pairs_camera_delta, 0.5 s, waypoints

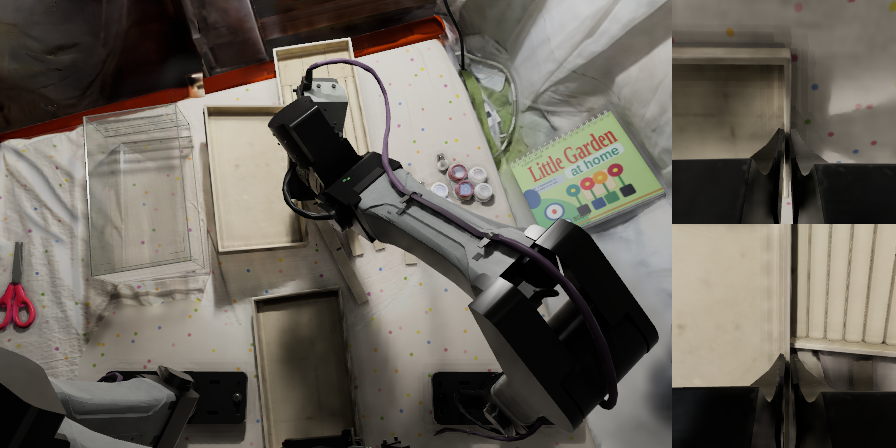R -56 -73 763, -33 -32 89, 94 -7 32, 4. L -26 312 696, 30 16 94, 13 97 -21, 4. Camera 771, 0 -24 -97

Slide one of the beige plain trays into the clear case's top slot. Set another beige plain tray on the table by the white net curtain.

R: position x=-15 y=-5 z=-3 rotation rx=+0.7 ry=-1.0 rz=+0.2 grip=-4 | L: grip=-4
